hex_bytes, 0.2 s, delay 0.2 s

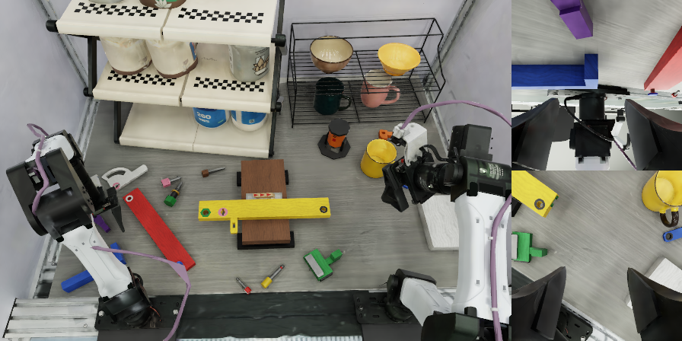R 303 729 409, -40 74 54, 81 0 59, 66. L -390 889 373, 22 90 -39, 87 0 50, 70. Camera 953, -1 85 53, 100 1 0

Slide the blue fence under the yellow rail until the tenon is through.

8008008008008008005B083C7FA8A07F18137E88AF
